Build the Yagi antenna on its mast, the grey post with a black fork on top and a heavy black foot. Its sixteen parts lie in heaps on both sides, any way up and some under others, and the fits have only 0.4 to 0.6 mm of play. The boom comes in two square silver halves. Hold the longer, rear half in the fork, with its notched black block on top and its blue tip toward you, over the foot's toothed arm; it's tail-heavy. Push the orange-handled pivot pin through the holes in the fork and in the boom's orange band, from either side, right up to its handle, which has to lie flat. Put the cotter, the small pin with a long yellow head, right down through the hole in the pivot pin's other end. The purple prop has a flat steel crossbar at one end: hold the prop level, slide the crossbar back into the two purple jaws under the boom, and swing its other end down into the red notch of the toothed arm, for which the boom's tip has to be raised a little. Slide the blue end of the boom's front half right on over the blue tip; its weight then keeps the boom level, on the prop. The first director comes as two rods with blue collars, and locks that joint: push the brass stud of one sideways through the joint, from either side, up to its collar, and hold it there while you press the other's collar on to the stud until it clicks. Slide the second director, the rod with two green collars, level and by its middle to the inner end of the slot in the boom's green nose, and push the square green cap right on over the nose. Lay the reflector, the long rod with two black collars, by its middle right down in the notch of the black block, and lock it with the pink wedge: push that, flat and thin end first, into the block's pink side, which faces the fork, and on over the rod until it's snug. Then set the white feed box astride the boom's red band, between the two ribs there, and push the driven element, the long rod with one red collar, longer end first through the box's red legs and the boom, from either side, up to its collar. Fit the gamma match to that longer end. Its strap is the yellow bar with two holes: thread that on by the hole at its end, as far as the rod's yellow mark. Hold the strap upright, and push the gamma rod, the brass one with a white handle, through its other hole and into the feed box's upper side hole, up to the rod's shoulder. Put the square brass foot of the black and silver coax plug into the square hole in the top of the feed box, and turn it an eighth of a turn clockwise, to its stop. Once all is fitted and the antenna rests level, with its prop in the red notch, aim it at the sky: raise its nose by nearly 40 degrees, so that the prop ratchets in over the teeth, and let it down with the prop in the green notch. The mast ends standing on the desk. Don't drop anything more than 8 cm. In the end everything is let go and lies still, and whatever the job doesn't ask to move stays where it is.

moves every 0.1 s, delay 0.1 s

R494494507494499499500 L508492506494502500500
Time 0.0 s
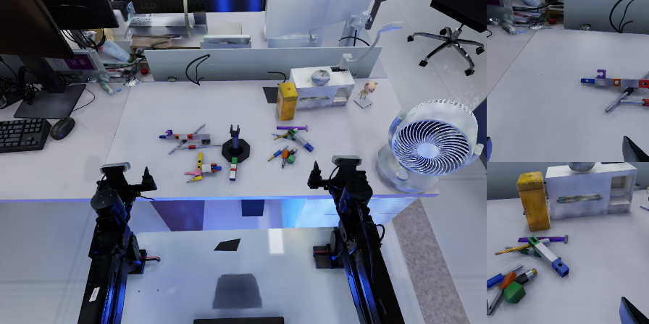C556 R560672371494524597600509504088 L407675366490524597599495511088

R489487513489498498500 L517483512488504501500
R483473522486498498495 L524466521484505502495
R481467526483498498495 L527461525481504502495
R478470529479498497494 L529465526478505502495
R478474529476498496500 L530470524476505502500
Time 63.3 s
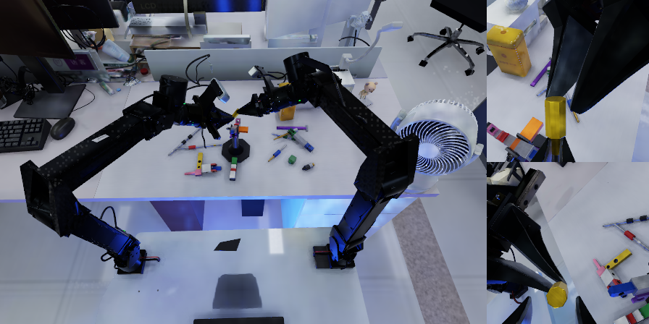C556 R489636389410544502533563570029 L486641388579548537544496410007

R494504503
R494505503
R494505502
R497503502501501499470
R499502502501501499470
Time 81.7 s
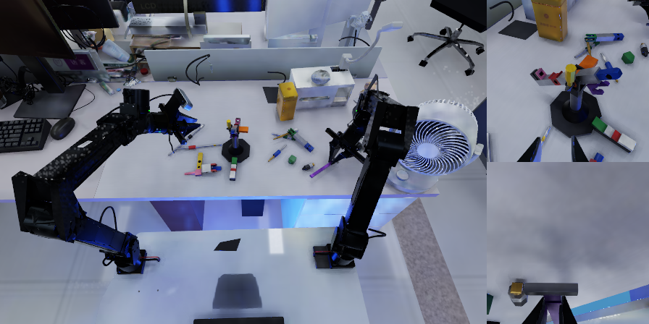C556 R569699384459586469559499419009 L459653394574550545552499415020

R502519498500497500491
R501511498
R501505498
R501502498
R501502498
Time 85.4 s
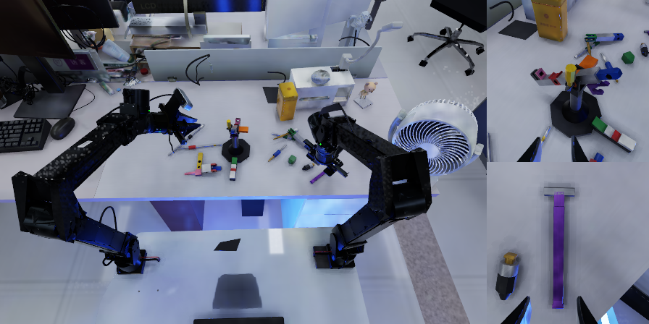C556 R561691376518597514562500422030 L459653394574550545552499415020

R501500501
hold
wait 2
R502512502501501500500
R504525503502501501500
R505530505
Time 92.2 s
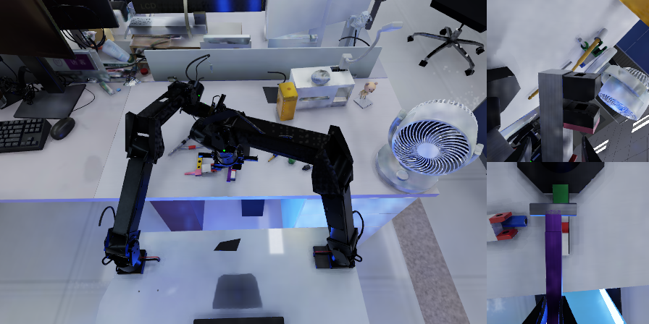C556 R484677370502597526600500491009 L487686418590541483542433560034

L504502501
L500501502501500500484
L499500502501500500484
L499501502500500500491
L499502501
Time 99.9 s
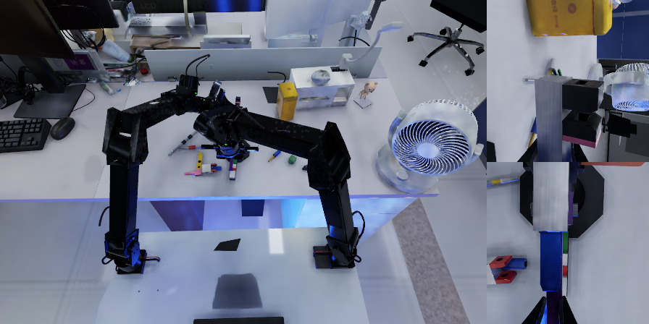C556 R485679382503593538600499494010 L489673424592537514538407498020

R498504504512501501490 L500503499497501500500
R498503504512501501490 L500505499496500500500
R499503504512501500490 L500506499495500500500
R499502504511501500490 L500507499493500501500
R499501504511501501490 L500508499493500501500
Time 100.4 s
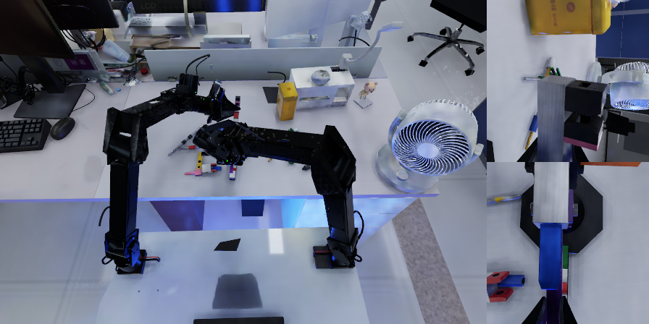C556 R485682383505584554600499493010 L489673424592537512538407501021

R499501503510501501490 L500508499492500501500
R499501503510501500490 L500508499492500501500
R499500502509501500490 L500508498492500501500
R499499502508500501490 L500508498492500501500
R499498501505500501490 L500507498494500501500
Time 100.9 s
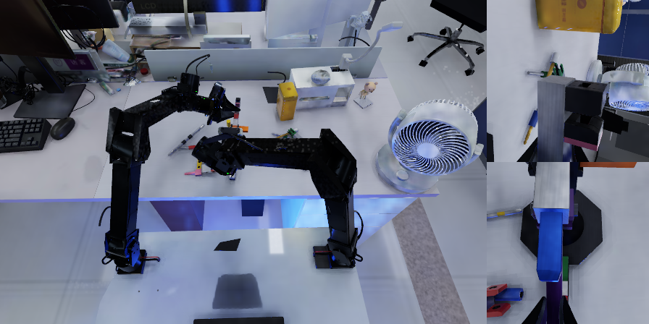C556 R485683383505576565600500492010 L489674424592539509538408508021

R499498501 L500506498496500500500
R500498501 L500505499497500500500
R500497502 L500505499497500500500
R500497501 L500504499
R500498501 L500504499
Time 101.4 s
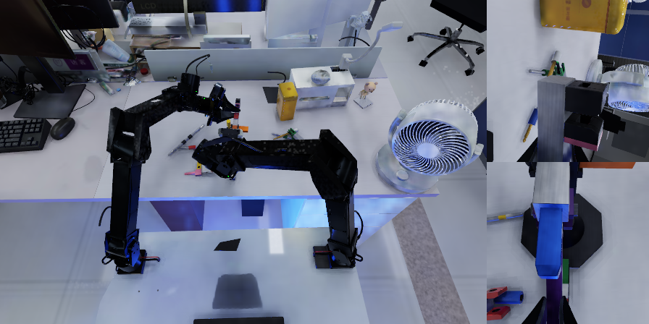C556 R485683383505575566600500492010 L489675424592539508538408511021

R500498501 L500504499
R500498501 L500503499
hold
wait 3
R500501501505500500490 L500501499498500500500
R500503502509500500490 L500502498496500500500
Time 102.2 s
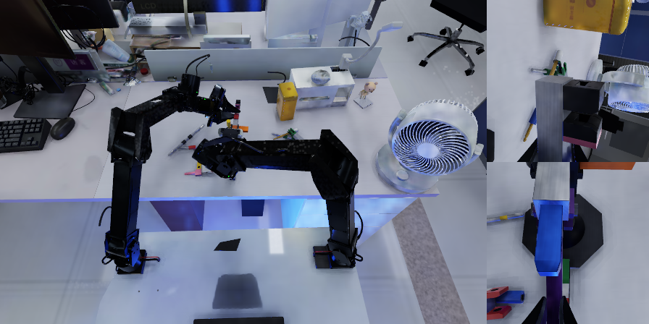C556 R485683383504574568600501492010 L489676424592540507538409513020

R501503503512500499490 L500503498495500501500
R501503503512500499490 L500503498494501501500
R501503504511500499490 L500504498494501500500
R500503504511501498490 L501503498495500500500
R500503504512501498490 L501502498495500500500
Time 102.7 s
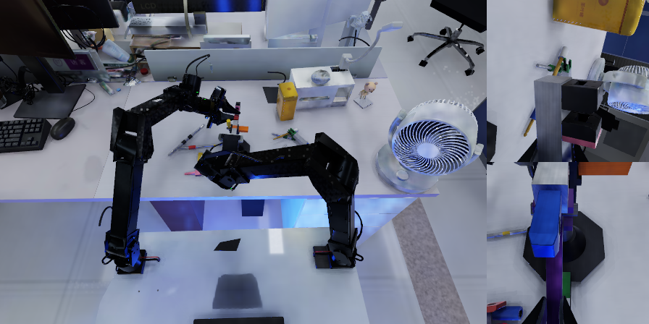C556 R485684384504561579600502493010 L489678424591541504539410520020

R501503505513501498490 L501502498495501500500
R500503505513500498490 L501501498496501500500
R500504506514501497490 L501500498497500500500
R500504507515501497490
R500504507515501498490
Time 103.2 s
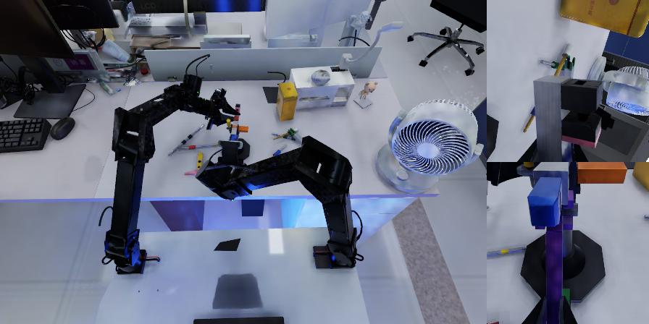C556 R485685387506544590600502493010 L489679423591542502540412525020

R500503506512500499490
R500502505511500499490 L501499499
R500501503506500499490 L501498499500501499500
R500501502 L501498499502501499500
L501496500505501499500
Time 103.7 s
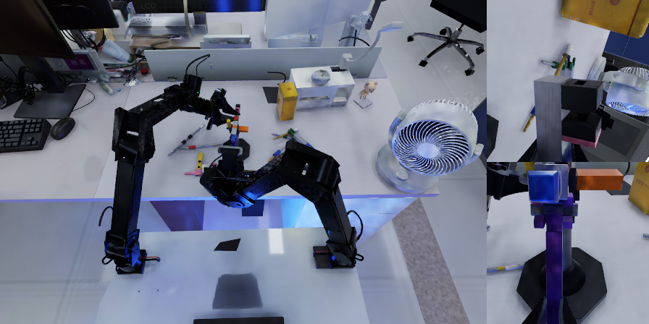C556 R485686389507529595600501493010 L489679423591542502540412526020

R499502501 L501493501508501498500
R499504501 L501490502511501498500
R499504501498500500490 L501488502513501498500
R499504501 L501488502514501499500
R499505501497499500490 L502488502514501499500
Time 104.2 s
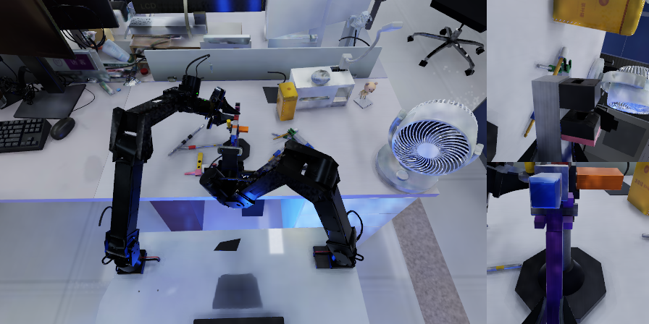C556 R485687389507529595600500492010 L489677424591540506539409516020

R499504501497499501490 L502489501512501499500
R499504501497499501490 L501490501511500498500
R498503501497499501490 L501492501508500499500
R498502501 L502494500505501499500
R498502501 L501496500
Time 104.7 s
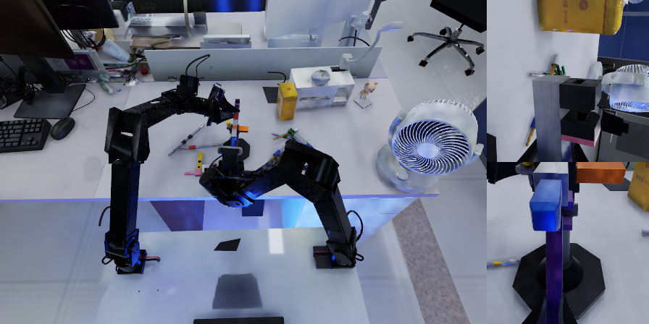C556 R485688389507531595600499492010 L489675424592538511538408506020

R498502501 L501496500
R498501501 L502496500
L502496500
L501496500
L500497500
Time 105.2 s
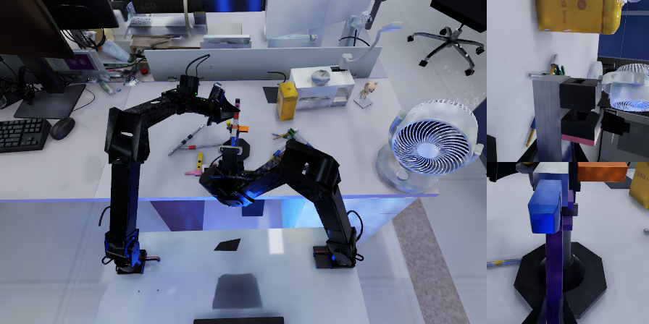C556 R485688389507532594600500493010 L489675424592538511538408504020

L501498500
hold
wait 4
R500501500500500500516
R500501500500500500516
R500500499500500500513
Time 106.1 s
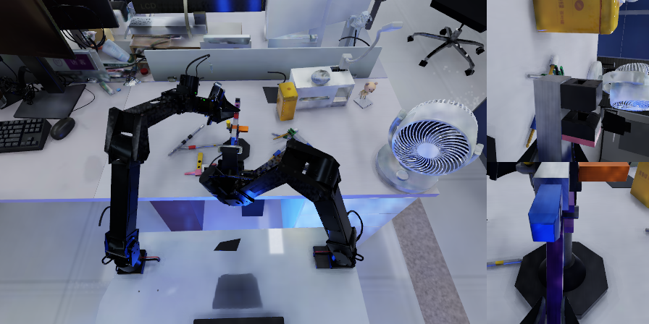C556 R485688390507533594600502492022 L489674424592538511538407503020

R500501496
R500502496
R501502497
R502501498
R502501499
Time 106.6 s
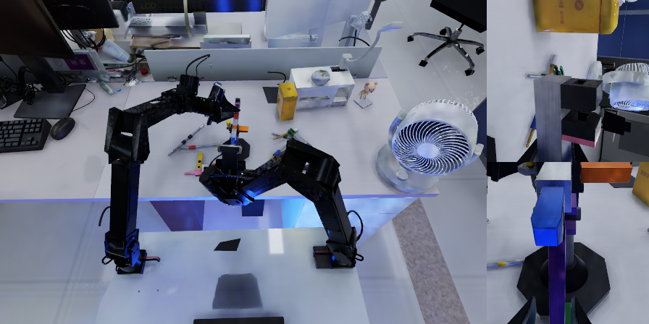C556 R485688389506533594600501493024 L489674424592538511538407503020

R502500500
R500496489
R499493479
R507486481497504505500
R517482490493508510500
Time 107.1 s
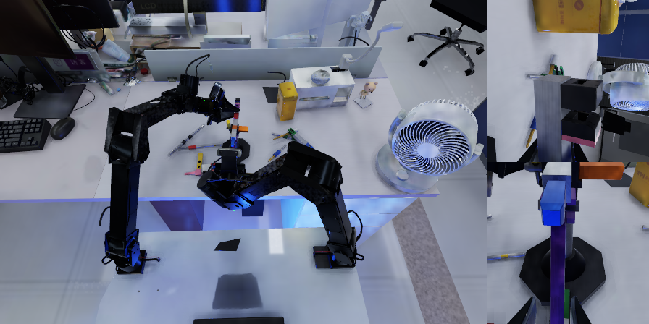C556 R485687384506534594600501493024 L489674424592538511538407503020

R532479501488514515500
R540481505485517518500
R545491511483521519507
R544500515483523520507
R542508518483525520506
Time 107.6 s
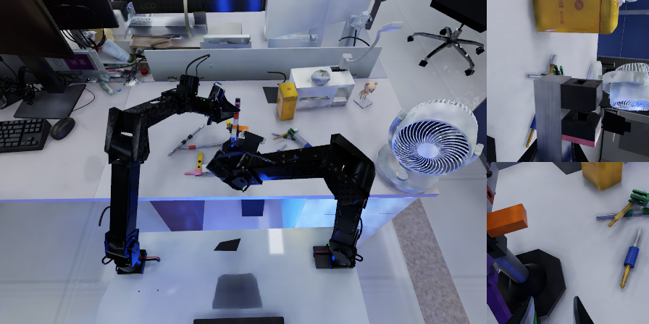C556 R503678388520556581590522462030 L489674424592538511538407503020

R540510520484526519500
R538510518486526519500
R538511515486526518500
R537510510487527518505
R537508508488528518505
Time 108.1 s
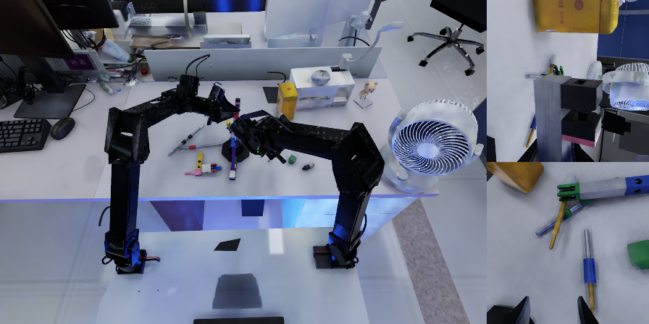C556 R523681398530578555556532424033 L489674424592538511538407503020

R536506504488529518500
R535504501489529518500
R533503498489529517500
R531502497490530516500
R528503498490530516500
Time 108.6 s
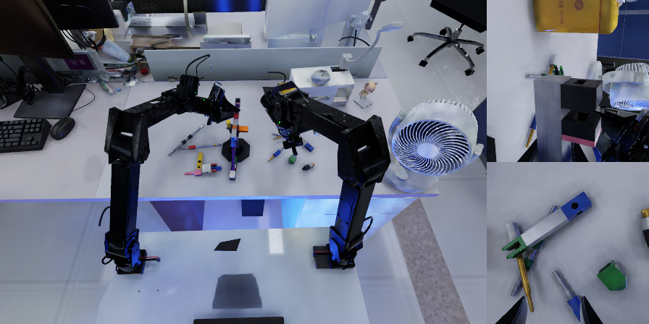C556 R540682401528592528506528404036 L489674424592538511538407503020

R525503499490531516500
R520507502490531515500
R516511504490532515500
R513515507490532514500
R511516509489531513500
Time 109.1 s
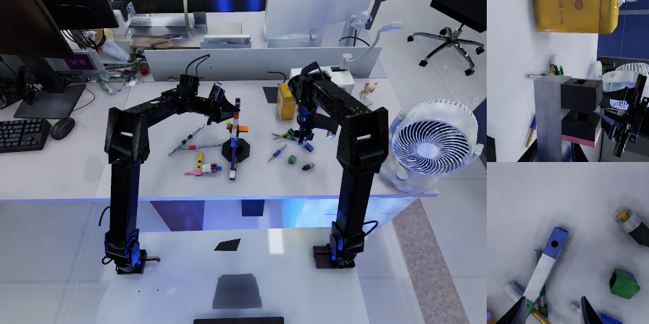C556 R550685404515599505455511412036 L489674424592538511538407503020

R509515508490527511500
R508514505491524509500
R503507500494514506500
R498503497497506504500
R496500496498502502500
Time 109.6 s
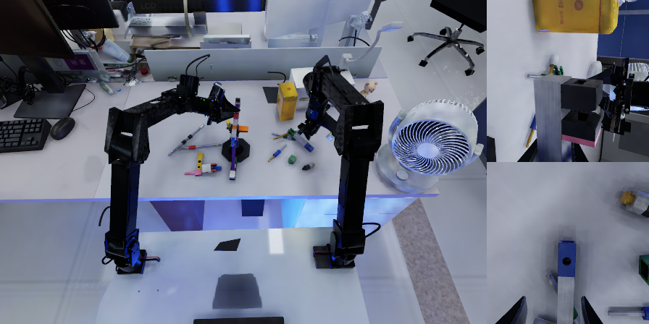C556 R554690408505600493430498429036 L489674424592538511538407503020

R497500497
R497500497
R497500497
R498500498
hold
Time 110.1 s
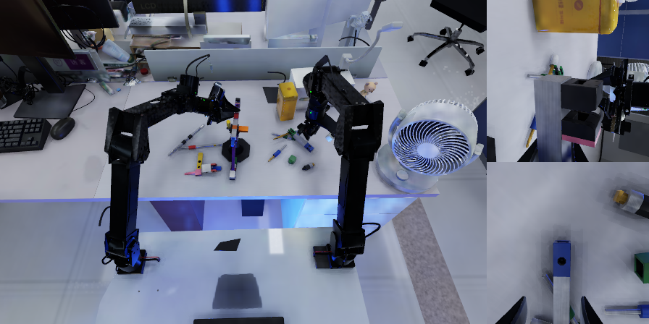C556 R553690407504600492429497429036 L489674424592538511538407503020

hold
hold
hold
R500513499499500501500
R500525498
R500532498
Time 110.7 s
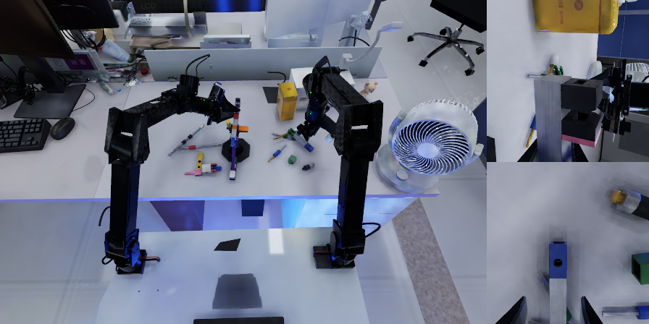C556 R553692407503600491429496429036 L489674424592538511538407503020

R501530500
R501523501
R501519501
R501510501501500501463
R500504501501500501463
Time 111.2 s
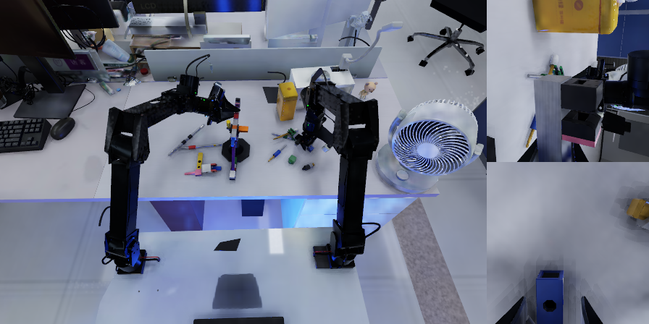C556 R553704406502600490429495430023 L489674424592538511538407503020

R500501501500500500477
R501501500500500500484
R501501500500500500484
R501501500500500500484
R500488500
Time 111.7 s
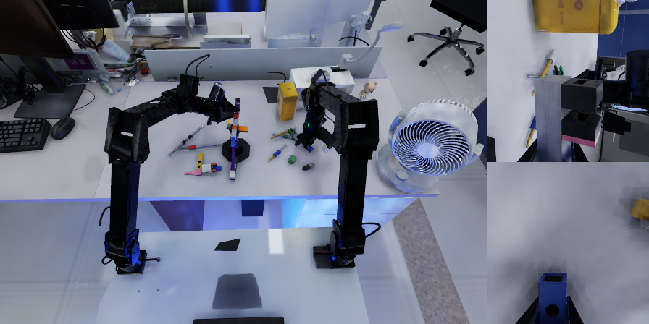C556 R553704406502600490429495430016 L489674424592538511538407503020

R500476500
R500466500
R500462499
R500474499
R501487498
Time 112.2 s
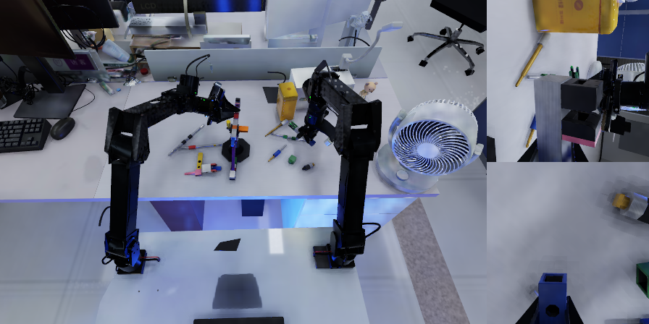C556 R553693406502600490429495430016 L489674424592538511538407503020

R501496498
R500496500
R500496500
R500496500
R500496501
R500497501
